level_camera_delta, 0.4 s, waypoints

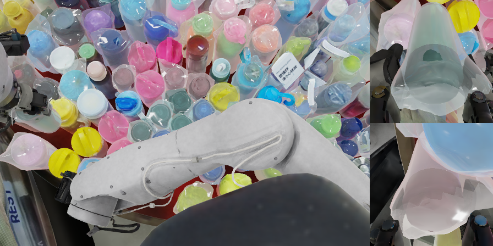R -155 941 20, 0 100 0, 31 0 95, 55. L -304 739 185, 0 100 0, 100 0 3, 55. Camera 1049, 0 98 21, 100 0 0

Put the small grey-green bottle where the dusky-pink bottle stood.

R500501501500500500464 L500500500500500500460
